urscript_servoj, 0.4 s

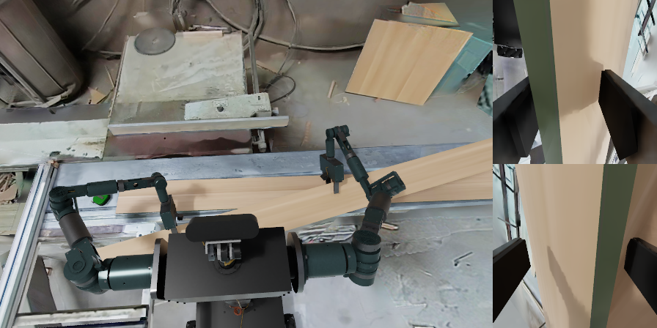R joints -41 55 45 -58 52 125 -92, 397 -499 64, -61 -13 -78, 77 17 -62, 70. L joints 10 53 20 -106 -114 75 17, 225 264 62, -60 -13 -79, -77 -17 62, 35. Camera -120 -41 1328, 47 -3 -88, -6 -100 0
servoj([-0.7113, 0.9556, 0.7889, -1.0116, 0.9043, 2.1844, -1.6116]) # right
rq_move(31) # right
servoj([0.1693, 0.9254, 0.3419, -1.8553, -1.9862, 1.3135, 0.2885]) # left
rq_move(143) # left

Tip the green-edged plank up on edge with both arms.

servoj([-0.7210, 0.9504, 0.7900, -1.0188, 0.9081, 2.1785, -1.6082]) # right
rq_move(36) # right
rq_move(255) # left
